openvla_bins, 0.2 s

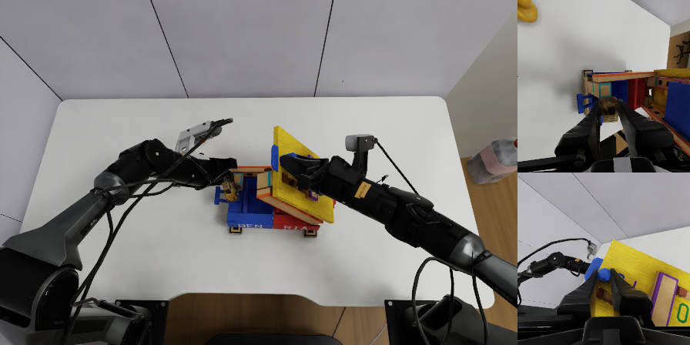R 61 -21 618, -78 -40 48, 56 -9 83, 21. L -81 12 758, 53 16 83, 83 -26 -49, 29. Camera 854, -4 -40 -92

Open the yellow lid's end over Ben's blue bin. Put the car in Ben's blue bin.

128 128 128 128 128 128 0 134 129 129 129 129 128 0
